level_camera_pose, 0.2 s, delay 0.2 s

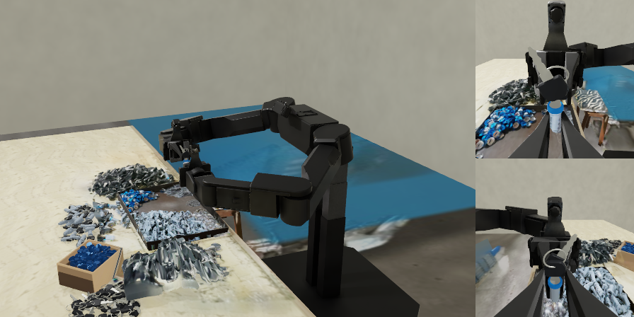R -174 608 1682, 38 -4 -92, -92 -1 -38, 22. L -168 634 1666, -39 -2 92, 92 -1 39, 12. Base. Camera 802, 0 34 94, 100 0 0
R456652671538496408408499462022 L458659667461498592592499539012 B500500500

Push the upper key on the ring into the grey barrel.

R456655671538498407407500462000 L458659667461497592592500539000
